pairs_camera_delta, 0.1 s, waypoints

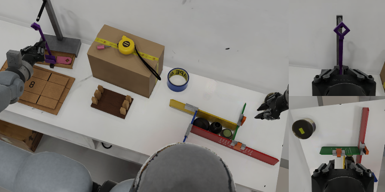R 404 62 1236, -30 30 91, -41 82 -40, 29. L -393 -211 1357, 17 -61 77, 98 17 -8, 10. Camera 1300, 0 -44 -90

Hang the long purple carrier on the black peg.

R: position x=+0 y=-1 z=+1 rotation rx=-0.1 ry=-0.2 rz=+0.0 grip=+1 | L: position x=-1 y=-4 z=+1 rotation rx=+0.7 ry=-0.2 rz=-0.3 grip=-7
